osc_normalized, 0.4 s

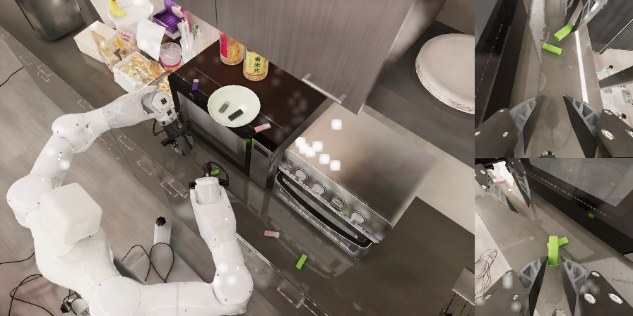R 491 10 52, 41 46 -79, 74 -67 -1, 17. L 520 177 41, 1 -50 -87, -100 -3 1, 33. Camera 123 -486 1242, 37 35 -86, 69 -72 0

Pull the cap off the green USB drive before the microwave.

[0.074, 0.229, -0.034, -0.003, -0.003, 0.463, 1.00, -0.003, 0.004, -0.001, 0.000, 0.000, 0.000, 0.12]
